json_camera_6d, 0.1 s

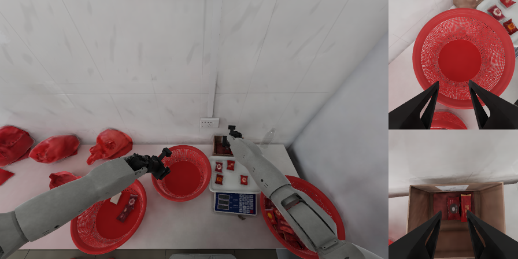R 231 90 983, 7 19 98, 99 8 -9, 51. L -155 206 780, 35 31 88, 71 53 -47, 61. Base. Camera 912, 0 -66 -75
{"right": {"position": [0.231, 0.090, 0.983], "rotation": [0.095, -0.978, 0.186, 0.993, 0.080, -0.087], "gripper": 0.051}, "left": {"position": [-0.155, 0.206, 0.780], "rotation": [0.616, -0.787, 0.031, 0.705, 0.533, -0.467], "gripper": 0.061}, "base": [0.000, 0.000, 0.000]}

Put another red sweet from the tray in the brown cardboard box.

{"right": {"position": [0.228, 0.085, 0.957], "rotation": [0.119, -0.976, 0.181, 0.990, 0.104, -0.092], "gripper": 0.052}, "left": {"position": [-0.155, 0.206, 0.780], "rotation": [0.615, -0.788, 0.031, 0.705, 0.533, -0.468], "gripper": 0.061}, "base": [0.000, 0.000, -0.001]}
